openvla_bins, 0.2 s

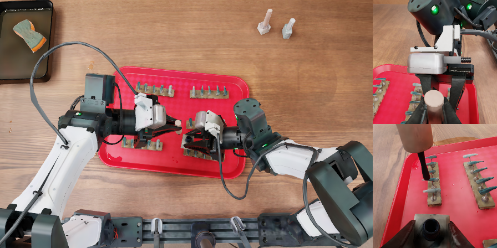R 11 42 834, -91 5 41, 15 -88 45, 27. L -26 3 738, 94 5 32, 6 94 -32, 13. Camera 891, 0 -29 -96

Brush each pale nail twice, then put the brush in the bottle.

128 128 128 128 128 128 0 128 129 130 128 128 128 0
